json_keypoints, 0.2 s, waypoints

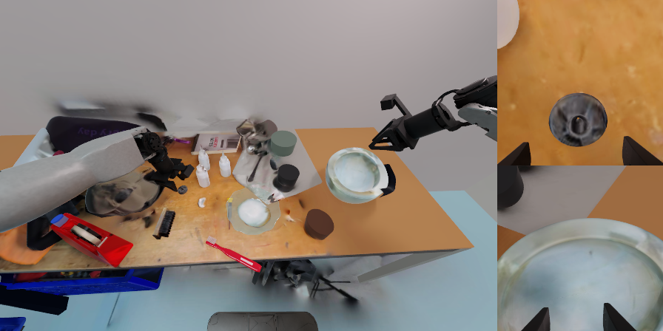R 553 -321 248, 37 38 -85, 72 -69 0, 30. L 555 333 41, -5 -18 -98, -96 29 -1, 53. Base. Head 0 49. Camera 157 58 598, 66 0 -75, 0 -100 0
{"right": {"points": [509.3, -366.9, 350.3, 535.4, -303.8, 248.5, 571.1, -338.2, 248.4]}, "left": {"points": [561.0, 355.4, 159.1, 520.4, 343.8, 41.0, 590.3, 322.6, 41.7]}, "base": [0.0, 0.0, 0.000], "head": [0.000, 0.846]}

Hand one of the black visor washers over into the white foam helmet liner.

{"right": {"points": [509.3, -366.9, 350.3, 535.6, -303.9, 248.6, 570.9, -338.0, 248.5]}, "left": {"points": [559.2, 353.4, 148.4, 517.2, 342.2, 30.5, 588.1, 320.6, 30.7]}, "base": [-0.1, 0.0, 0.000]}
